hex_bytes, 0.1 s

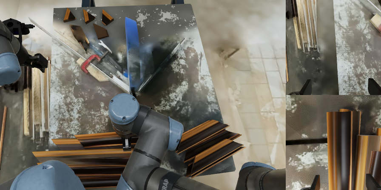R -21 827 169, 0 100 0, 9 0 -100, 74. L -370 741 378, 0 100 6, 100 0 7, 88. Camera 939, 5 93 37, 100 -5 0

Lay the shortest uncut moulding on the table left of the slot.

80080080080080080027271979D7B08037E4816000
